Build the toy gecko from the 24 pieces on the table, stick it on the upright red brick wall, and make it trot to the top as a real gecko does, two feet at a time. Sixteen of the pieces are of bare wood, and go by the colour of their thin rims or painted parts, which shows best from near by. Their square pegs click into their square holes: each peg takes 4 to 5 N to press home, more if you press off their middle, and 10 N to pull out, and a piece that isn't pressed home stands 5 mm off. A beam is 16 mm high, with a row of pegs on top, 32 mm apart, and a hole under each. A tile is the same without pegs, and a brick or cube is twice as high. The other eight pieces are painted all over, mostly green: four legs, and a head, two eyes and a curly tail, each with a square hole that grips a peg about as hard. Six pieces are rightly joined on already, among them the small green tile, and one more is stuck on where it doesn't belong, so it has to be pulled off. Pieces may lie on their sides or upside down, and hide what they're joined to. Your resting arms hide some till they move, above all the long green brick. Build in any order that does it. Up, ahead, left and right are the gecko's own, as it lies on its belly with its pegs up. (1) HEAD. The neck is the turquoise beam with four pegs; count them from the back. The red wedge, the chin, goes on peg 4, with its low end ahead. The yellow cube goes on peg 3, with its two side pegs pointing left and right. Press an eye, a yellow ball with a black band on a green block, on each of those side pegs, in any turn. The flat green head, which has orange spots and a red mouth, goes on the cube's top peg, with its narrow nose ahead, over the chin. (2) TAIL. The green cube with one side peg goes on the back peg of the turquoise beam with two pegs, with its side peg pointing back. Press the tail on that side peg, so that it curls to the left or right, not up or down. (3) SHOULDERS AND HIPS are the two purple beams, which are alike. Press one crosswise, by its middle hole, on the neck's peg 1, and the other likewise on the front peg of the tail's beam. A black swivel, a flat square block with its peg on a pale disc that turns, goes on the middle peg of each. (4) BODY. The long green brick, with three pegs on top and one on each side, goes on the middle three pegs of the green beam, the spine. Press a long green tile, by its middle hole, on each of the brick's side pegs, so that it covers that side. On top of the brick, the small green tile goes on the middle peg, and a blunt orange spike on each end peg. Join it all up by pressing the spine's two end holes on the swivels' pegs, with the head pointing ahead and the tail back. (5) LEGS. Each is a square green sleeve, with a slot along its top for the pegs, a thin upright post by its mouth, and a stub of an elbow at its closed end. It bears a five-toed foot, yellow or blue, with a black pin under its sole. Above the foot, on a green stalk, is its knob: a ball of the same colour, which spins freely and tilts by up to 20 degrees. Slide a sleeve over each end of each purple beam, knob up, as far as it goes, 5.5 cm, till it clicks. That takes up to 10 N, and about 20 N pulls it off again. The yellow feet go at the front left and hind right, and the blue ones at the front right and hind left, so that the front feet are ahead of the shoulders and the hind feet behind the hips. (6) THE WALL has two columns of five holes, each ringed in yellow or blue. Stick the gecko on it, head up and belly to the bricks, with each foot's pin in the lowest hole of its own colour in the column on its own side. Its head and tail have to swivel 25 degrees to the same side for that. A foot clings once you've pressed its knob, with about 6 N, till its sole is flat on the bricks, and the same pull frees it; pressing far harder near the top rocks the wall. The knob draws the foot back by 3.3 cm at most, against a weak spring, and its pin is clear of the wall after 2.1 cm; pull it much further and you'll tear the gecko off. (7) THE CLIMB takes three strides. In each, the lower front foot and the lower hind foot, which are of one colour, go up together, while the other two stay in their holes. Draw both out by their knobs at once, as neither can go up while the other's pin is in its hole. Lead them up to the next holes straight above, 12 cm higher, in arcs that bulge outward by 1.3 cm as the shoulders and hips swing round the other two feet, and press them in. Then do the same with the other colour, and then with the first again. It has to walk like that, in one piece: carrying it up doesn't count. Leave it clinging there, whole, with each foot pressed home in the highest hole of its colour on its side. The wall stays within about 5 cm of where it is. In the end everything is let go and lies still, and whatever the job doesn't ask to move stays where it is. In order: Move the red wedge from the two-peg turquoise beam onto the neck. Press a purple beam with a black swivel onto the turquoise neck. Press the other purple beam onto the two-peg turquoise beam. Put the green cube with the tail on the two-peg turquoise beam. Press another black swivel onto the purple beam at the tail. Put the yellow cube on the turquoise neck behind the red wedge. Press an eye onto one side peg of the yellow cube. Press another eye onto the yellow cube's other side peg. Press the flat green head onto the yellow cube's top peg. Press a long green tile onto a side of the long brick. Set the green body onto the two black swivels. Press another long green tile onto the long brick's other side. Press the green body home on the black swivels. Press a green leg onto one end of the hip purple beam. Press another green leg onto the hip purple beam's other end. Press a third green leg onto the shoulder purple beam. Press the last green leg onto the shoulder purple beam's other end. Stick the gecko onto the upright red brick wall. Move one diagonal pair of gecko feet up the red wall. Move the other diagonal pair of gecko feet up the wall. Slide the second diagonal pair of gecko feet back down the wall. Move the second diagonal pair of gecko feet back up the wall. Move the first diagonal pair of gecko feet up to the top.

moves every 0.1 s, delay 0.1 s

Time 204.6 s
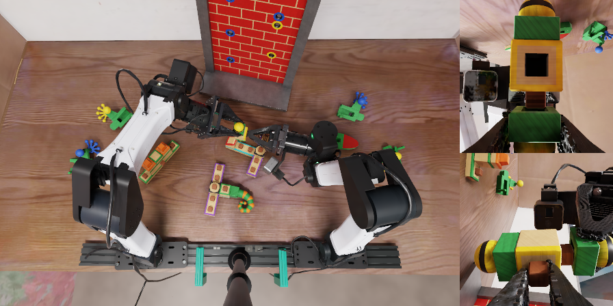C570 R511679330403504525493401486013 L506670329587549489520486597029

R498496498 L502494494
R498496498 L502494494
R498496498 L502494494
R498496498 L502494494
R498497498 L502495495
R498498499 L502496496
R498498500 L502496497
